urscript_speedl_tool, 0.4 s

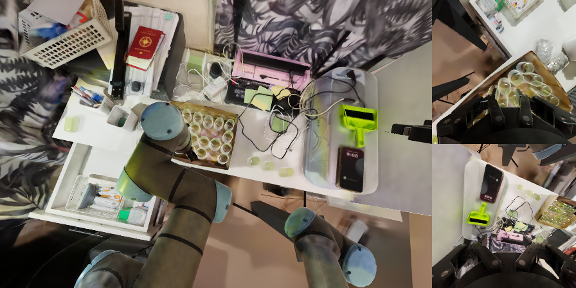R 480 320 117, -9 89 45, -99 -3 -13, 88. L -67 606 112, 4 100 3, -62 1 78, 50. Camera 722, 8 98 20, 100 -8 0

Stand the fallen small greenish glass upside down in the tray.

speedl(in_tool([0.000, 0.000, 0.000, 0.00, 0.00, 0.00]), a=5) # right
rq_move(0) # right
speedl(in_tool([0.112, 0.061, -0.147, -0.03, -0.39, -0.42]), a=5) # left
rq_move(75) # left
